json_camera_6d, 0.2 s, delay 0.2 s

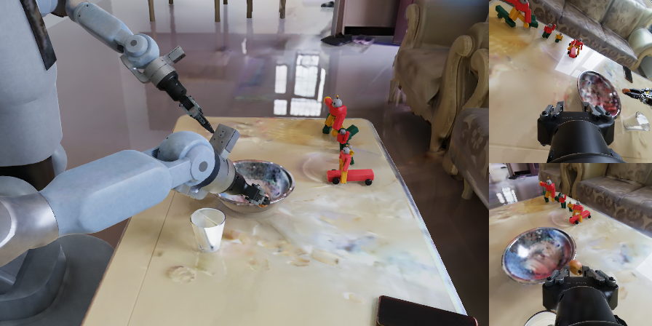R 41 83 1021, 48 32 82, 75 32 -57, 28. L -95 -94 1269, 66 75 3, 0 4 -100, 40. Camera 656, 0 -88 -48
{"right": {"position": [0.041, 0.083, 1.021], "rotation": [0.445, -0.891, 0.086, 0.755, 0.322, -0.572], "gripper": 0.028}, "left": {"position": [-0.095, -0.094, 1.269], "rotation": [0.752, -0.659, -0.024, 0.001, 0.036, -0.999], "gripper": 0.040}}

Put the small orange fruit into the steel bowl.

{"right": {"position": [0.024, 0.040, 1.123], "rotation": [0.433, -0.896, 0.095, 0.764, 0.310, -0.566], "gripper": 0.023}, "left": {"position": [-0.095, -0.093, 1.269], "rotation": [0.752, -0.659, -0.023, 0.001, 0.035, -0.999], "gripper": 0.040}}
